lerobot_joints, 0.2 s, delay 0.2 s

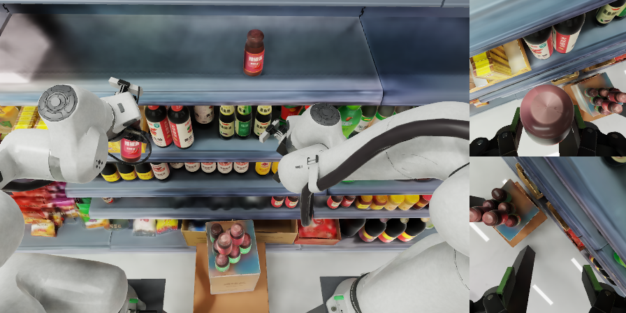R joints 32 -5 -6 -158 5 162 -29, 388 -159 117, 13 11 -99, 78 -62 4, 80. L joints -8 -43 -1 -167 -1 151 13, 402 289 287, 44 -7 -90, -31 -95 -7, 56. Camera -119 24 1025, 52 -2 -85, -1 -100 2
{"right_j1.pos": 32.4, "right_j2.pos": -5.3, "right_j3.pos": -6.0, "right_j4.pos": -158.1, "right_j5.pos": 5.4, "right_j6.pos": 162.2, "right_j7.pos": -28.7, "right_grip.pos": 94, "left_j1.pos": -7.9, "left_j2.pos": -42.8, "left_j3.pos": -0.7, "left_j4.pos": -166.9, "left_j5.pos": -1.3, "left_j6.pos": 150.5, "left_j7.pos": 13.2, "left_grip.pos": 66}

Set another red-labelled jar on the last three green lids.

{"right_j1.pos": 28.3, "right_j2.pos": -18.8, "right_j3.pos": -3.7, "right_j4.pos": -160.4, "right_j5.pos": 1.2, "right_j6.pos": 155.6, "right_j7.pos": -18.4, "right_grip.pos": 93, "left_j1.pos": -13.5, "left_j2.pos": -32.1, "left_j3.pos": -0.3, "left_j4.pos": -165.7, "left_j5.pos": -1.9, "left_j6.pos": 153.1, "left_j7.pos": 17.8, "left_grip.pos": 46}
